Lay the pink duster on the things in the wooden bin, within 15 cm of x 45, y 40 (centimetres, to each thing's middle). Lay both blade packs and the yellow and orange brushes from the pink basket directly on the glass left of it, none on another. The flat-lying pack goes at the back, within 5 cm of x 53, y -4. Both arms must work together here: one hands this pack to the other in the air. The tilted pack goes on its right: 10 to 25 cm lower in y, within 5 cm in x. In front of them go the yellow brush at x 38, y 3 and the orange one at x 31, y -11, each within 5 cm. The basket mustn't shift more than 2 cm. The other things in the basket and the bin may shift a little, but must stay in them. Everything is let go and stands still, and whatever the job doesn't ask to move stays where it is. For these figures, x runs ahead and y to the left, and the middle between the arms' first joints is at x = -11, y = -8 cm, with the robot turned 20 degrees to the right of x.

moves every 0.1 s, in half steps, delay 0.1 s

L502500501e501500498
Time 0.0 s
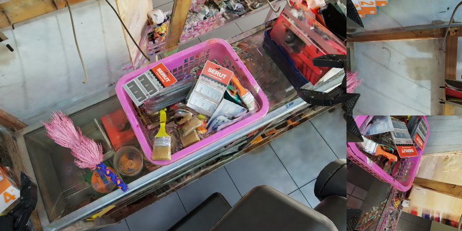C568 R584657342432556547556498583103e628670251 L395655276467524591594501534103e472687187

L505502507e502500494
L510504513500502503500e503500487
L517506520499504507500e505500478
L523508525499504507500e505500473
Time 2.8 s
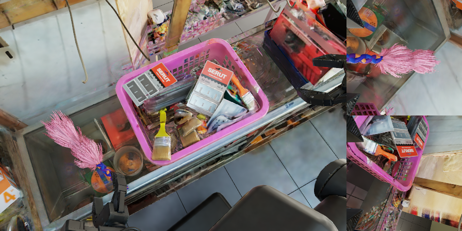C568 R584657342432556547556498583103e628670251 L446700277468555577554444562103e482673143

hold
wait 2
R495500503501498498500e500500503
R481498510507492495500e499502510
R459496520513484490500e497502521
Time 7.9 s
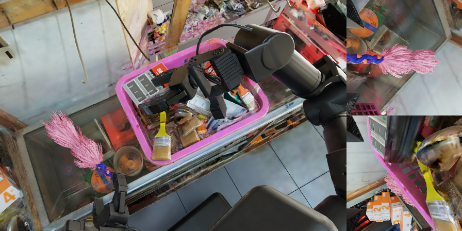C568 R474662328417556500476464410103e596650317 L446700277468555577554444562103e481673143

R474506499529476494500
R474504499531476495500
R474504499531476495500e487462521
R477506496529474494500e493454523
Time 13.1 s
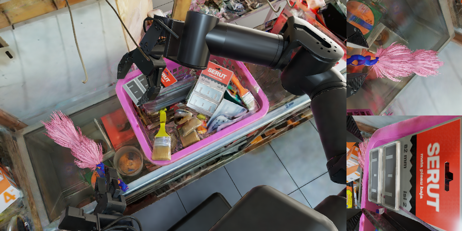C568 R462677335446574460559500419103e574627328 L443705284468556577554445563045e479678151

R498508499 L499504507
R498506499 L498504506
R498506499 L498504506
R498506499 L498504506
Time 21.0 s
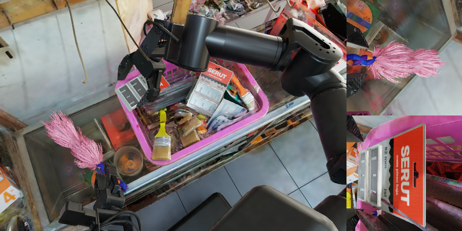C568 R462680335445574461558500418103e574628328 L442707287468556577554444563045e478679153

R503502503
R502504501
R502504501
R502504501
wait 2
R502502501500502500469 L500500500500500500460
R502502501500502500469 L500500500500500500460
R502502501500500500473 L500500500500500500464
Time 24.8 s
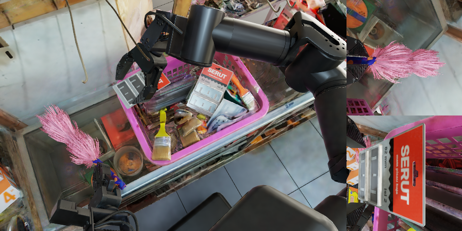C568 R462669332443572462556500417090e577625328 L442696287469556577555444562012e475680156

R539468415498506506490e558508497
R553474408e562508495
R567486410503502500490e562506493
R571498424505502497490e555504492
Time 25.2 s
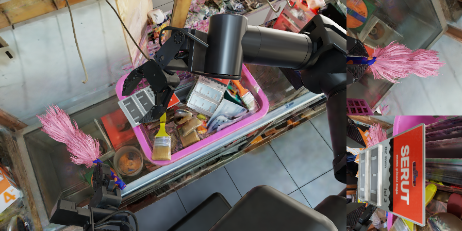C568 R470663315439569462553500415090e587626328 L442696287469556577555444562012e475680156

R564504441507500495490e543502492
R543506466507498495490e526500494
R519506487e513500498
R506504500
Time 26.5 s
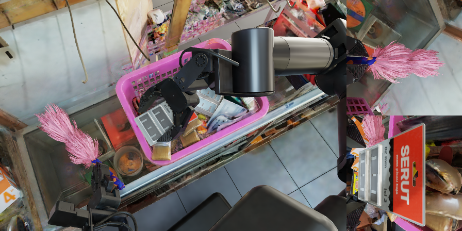C568 R481663304441573465553503415090e595626327 L440694286468553579557444561012e475678153

L465488449514506530490
L461502438511506533490
L464504437511506533490
L463506436511504530490
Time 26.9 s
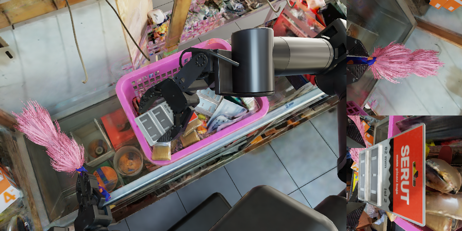C568 R481663304441573465553503415090e595626327 L432687278461534586572452551012e477669140

L463508436511504530490
L460506436511504530490
L458508435511504530490
L457504434511504530490
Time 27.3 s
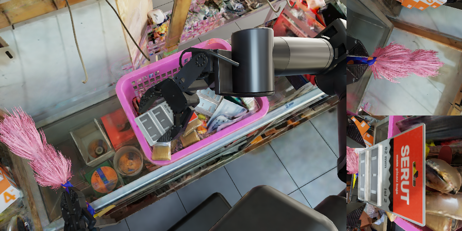C568 R481663304441573465553503415090e595626327 L424685267459514590584466543012e483661131

L454504434512506529490
L467506453507504519490
L467506453504502514490
L465494446507506516490
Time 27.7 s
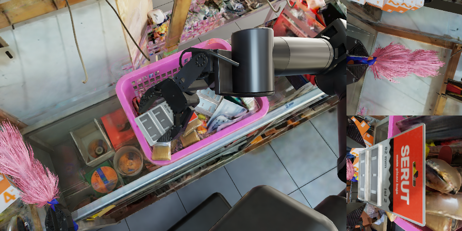C568 R481663304441573465553503415090e595626327 L417683257462500593590478537012e485659129

L457498437506506518490
L461502435498508506490
L465502433491510492490
L474502444489510491490
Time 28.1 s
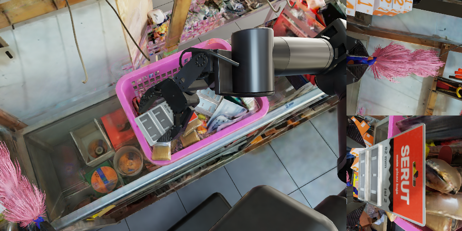C568 R481663304441573465553503415090e595626327 L410682245468494594594483531012e483655127

L477506441487500484490
L472508434487492475490
L482506447490492481490
L481506449490488481490
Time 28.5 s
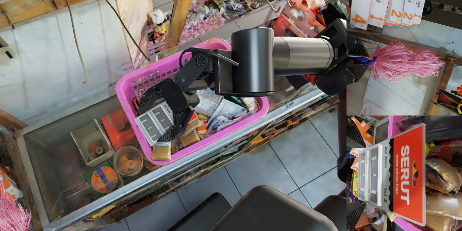C568 R481663304441573465553503415090e595626327 L404682234467505594591474533012e482644120

L473504440490482475490
L481502452493486484490
L482504450493482484490
L473506440494476476490
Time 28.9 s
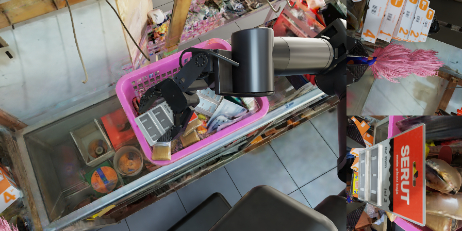C568 R481663304441573465553503415090e595626327 L399682224459514590582463544012e484635117

L482504453495484485490
L481504452493482486490
L471504441494474479490
L465502430493470478490
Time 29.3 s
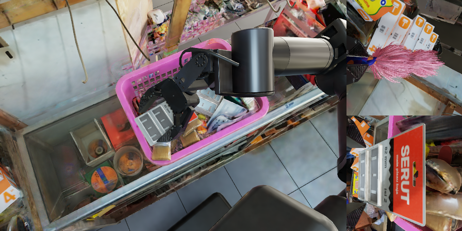C568 R481663304441573465553503415090e595626327 L394682215448523582569454556012e488628115

L466504432493470478490
L468504433494472476490
L467504434492472475490
L461504435491472477490
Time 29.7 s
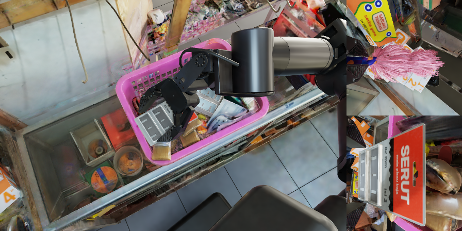C568 R481663304441573465553503415090e595626327 L387683202438537569546446570012e491621114

L460504439491472477490
L455510442491476474490
L449512449491478471490
L441522473489490472490
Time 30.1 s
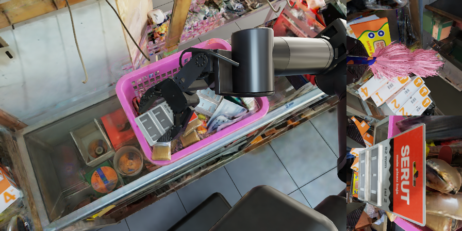C568 R481663304441573465553503415090e595626327 L378685190435553554520443580012e487616114

L442530500491502477490
L450530509494506482490
L468534507496504489490
L482536503497502495490
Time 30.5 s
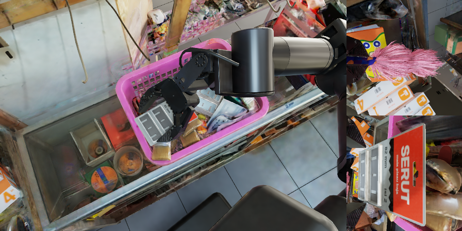C568 R481663304441573465553503415090e595626327 L370690189443564551511444582012e473613115

L490536502498502496490
L490528502500502497490
L492522501
L493518499500500497490
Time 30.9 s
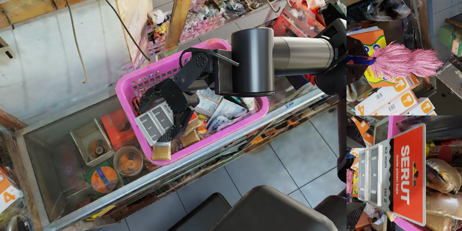C568 R481663304441573465553503415090e595626327 L367697190446567551511445583012e466615117

L493516499
L496516499500502497490
L497518500
L498520499
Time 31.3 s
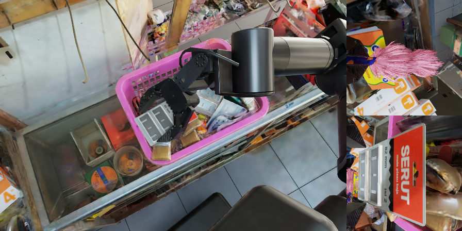C568 R481663304441573465553503415090e595626327 L365699191447567552511445583012e464616117

L501516498
L502510494
L502508494
L502508494
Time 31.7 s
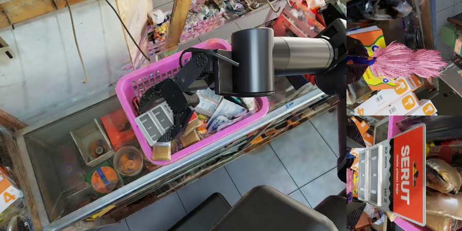C568 R481663304441573465553503415090e595626327 L365700191448567552511444582012e463616118

L502508494
L502508494
L502506494
L501504496
L501504496
hold
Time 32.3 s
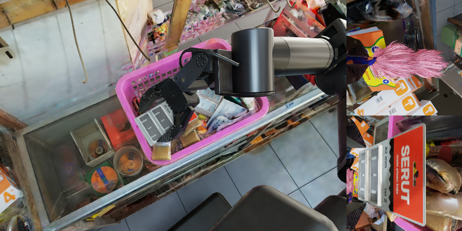C568 R481663304441573465553503415090e595626327 L365701191448567552511445583012e463616118

hold
hold
hold
L500500500498500499540
L500500500498500499540
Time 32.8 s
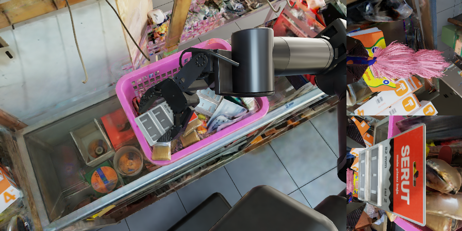C568 R481663304441573465553503415090e595626327 L365702191448568552511445583014e463616118

L497494503500500500540
L495492503502500501540
L500468500502500501540
L507444495502500501540
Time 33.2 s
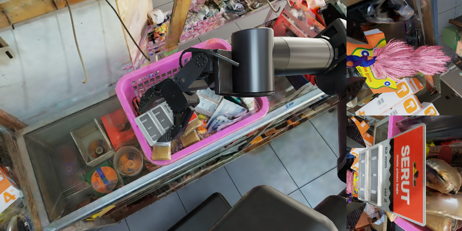C568 R481663304441573465553503415090e595626327 L366702190448569551510446583058e463616118

L528426513499508504530
L548420533499516507518
L555444550502520507508
L549474550502520507500
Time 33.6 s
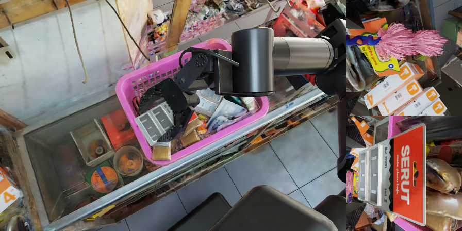C568 R481663304441573465553503415090e595626327 L372688195451567556518446582102e469613116

L550488556500520506500
L532492536500512503500
L532490536502514504500
L540488545502518507500
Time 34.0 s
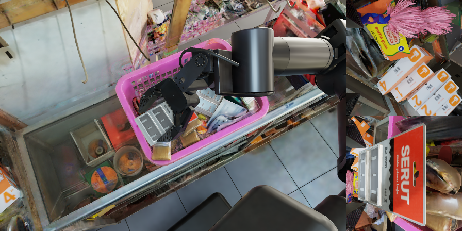C568 R481663304441573465553503415090e595626327 L380686204455565561530446579103e471613115

L553486558503522508500
L532492536502514504500
L532492536503516505500
L542488546503522508500
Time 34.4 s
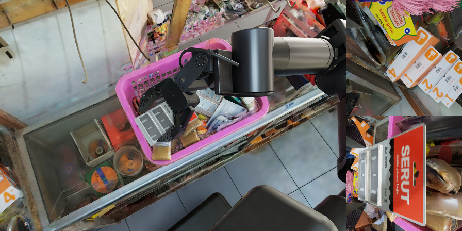C568 R481663304441573465553503415090e595626327 L387684212460563566540447575103e472613115

L548486555505524507500
L548486555506526508500
L551486557506528511500
L545488546505522507500
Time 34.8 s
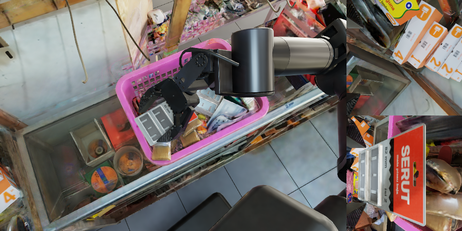C568 R481663304441573465553503415090e595626327 L395682221467559574555448566103e471615115

L545486546506524508500
L549484553506530511500
L539486544505522507500
L539486544506524508500
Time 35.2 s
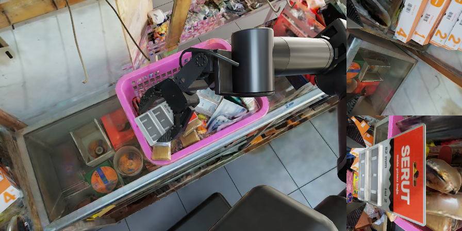C568 R481663304441573465553503415090e595626327 L405680231479554582570450551103e469617116

L548484549508530509500
L538488538508522507500
L537488540506522508500
L546486548506528511500
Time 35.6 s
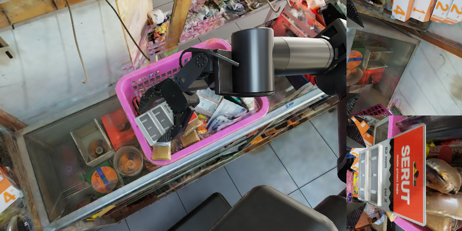C568 R481663304441573465553503415090e595626327 L413678239490550586580453536103e465619117

L539486541506522508500
L537486540508522507500
L546484548508530509500
L536488538505522507500
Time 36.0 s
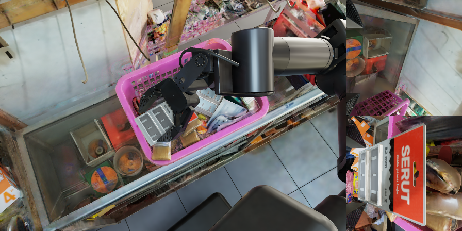C568 R481663304441573465553503415090e595626327 L421675247503545589588457520103e460620119

L536488538506522508500
L545486546506530511500
L535488536505522507500
L534488537506522508500
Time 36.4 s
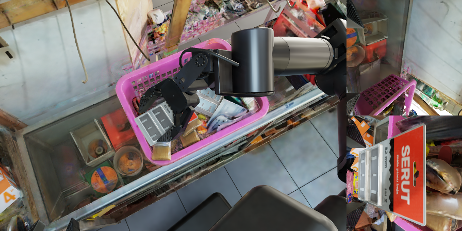C568 R481663304441573465553503415090e595626327 L429673255516543589592461502103e453622123

L543488545506530511500
L534490534505522507500
L532488536506522508500
L543488545506530511500
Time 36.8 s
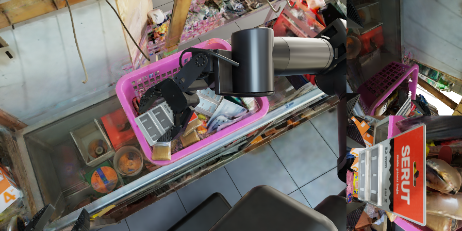C568 R481663304441573465553503415090e595626327 L436672261528541587593467486103e445622127

L535490536505522507500
L534490537506522508500
L542488544506528511500
L534488534503522508500
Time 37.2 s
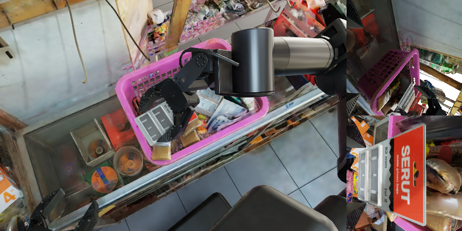C568 R481663304441573465553503415090e595626327 L443670269540539583591474469103e436622134

L534488537505522510500
L542488546506530511500
L535490536505524507500
L535490536503522508500
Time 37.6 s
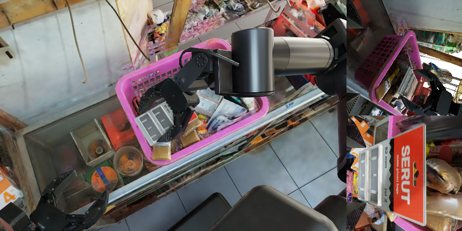C568 R481663304441573465553503415090e595626327 L450668276550539577586480454103e427620143

L542488544506528511500
L535488536505524510500
L535492536503522508500
L543488545506528511500
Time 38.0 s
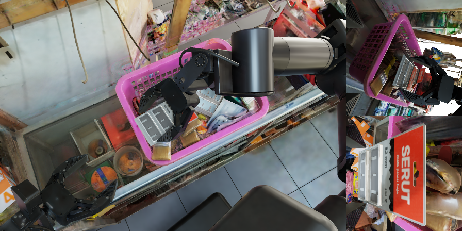C568 R481663304441573465553503415090e595626327 L457666284561540569578487439103e419616157

L535490536505524510500
L534490537503524508500
L537488543505526510500
L536488538505522510500
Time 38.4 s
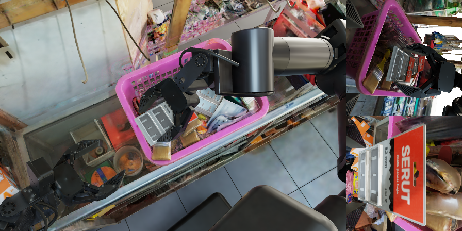C568 R481663304441573465553503415090e595626327 L464664291569542559567493426103e414613170

L531492529505514507500
L526494525503510505500
L526494522502508504500
L521496518502506501500
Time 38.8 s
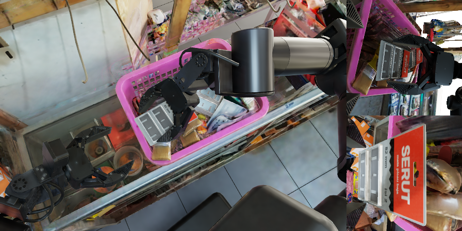C568 R481663304441573465553503415090e595626327 L470663296573544553559498420103e412610180

L517496517502506501500
L514498515
L514496512502504501500
L512496510
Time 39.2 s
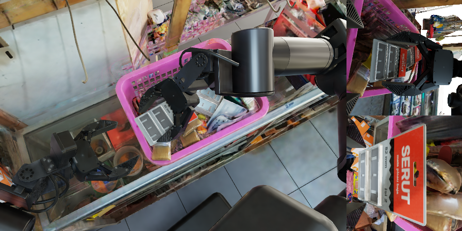C568 R481663304441573465553503415090e595626327 L474663299574545550556499417103e412609186

L512496510502504501500
L511496509
L506496505
L503498503
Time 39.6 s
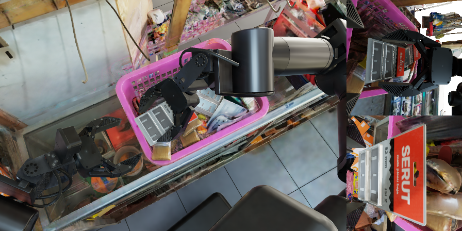C568 R481663304441573465553503415090e595626327 L476663301575545549554500416103e412608188

hold
hold
L500496503
L500496503
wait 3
L511500509
L519502514500502503500
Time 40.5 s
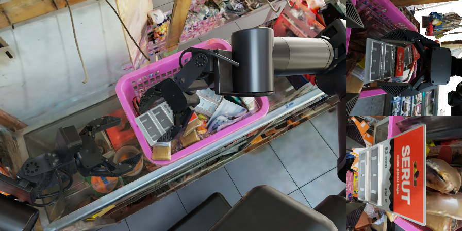C568 R481663304441573465553503415090e595626327 L476662302575545549555500416103e412608189

L524502512
L519502508
L515502507
L515502507500500503500
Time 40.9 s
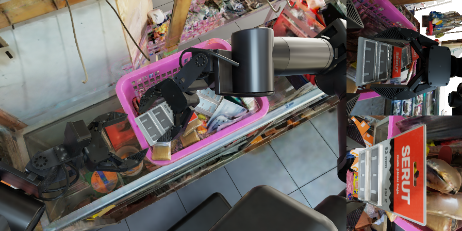C568 R481663304441573465553503415090e595626327 L480662304575545549554501416103e412607193

L515502507
L517500504
L515500505
L510500501
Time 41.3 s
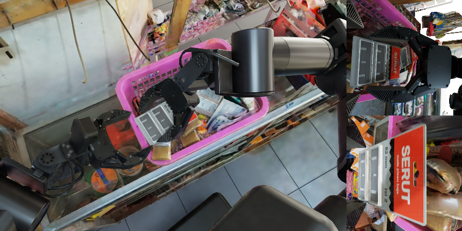C568 R481663304441573465553503415090e595626327 L482663306574546549554502416103e412607195

L506500500
hold
hold
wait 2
L501500498500502500469
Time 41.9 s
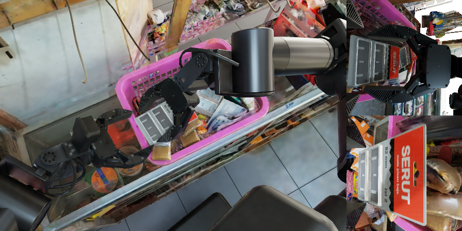C568 R481664304441573465553503415090e595626327 L483663306574546549554502416103e412607196

L501500498500502500469
L500500500500500500473
L499500502500500500483
L497500500500500500483
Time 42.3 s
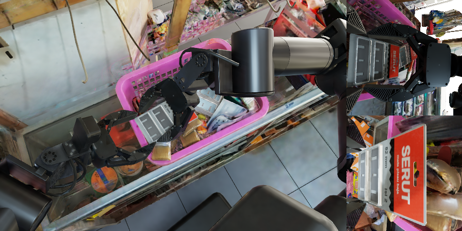C568 R481664305441573465553503415090e595626327 L483663306574546548553502416090e412607196

L498500499500500500483
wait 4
R500498500500500500515
R500498500500500500515
R502498501500500500512
R503498500500500500506
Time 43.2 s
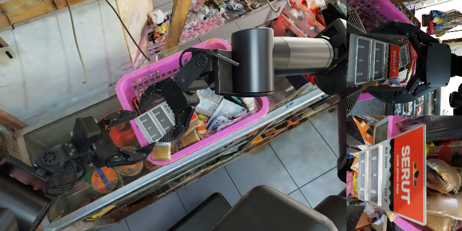C568 R481664305441573465553503415099e595626327 L483663306574546548553502416090e412607196

R509490505
R513482509
R511482509
R505490504
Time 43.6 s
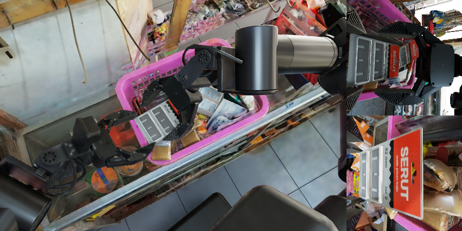C568 R482662305441573465553502415103e596625327 L483663306574546548553502416090e412607196

hold
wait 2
L476500488500498500490
L451500474501496498490
L433506474501486496490
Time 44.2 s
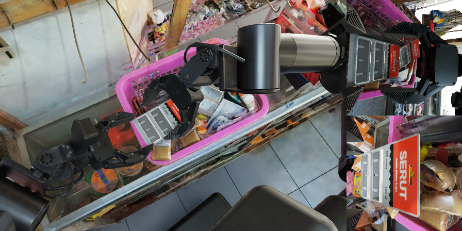C568 R483661306441573465553502415103e597624326 L480663304574546548554502416090e412607193

L430512477501476493490
L440514480501478493490
L442518484501474490490
L438524489500466487490
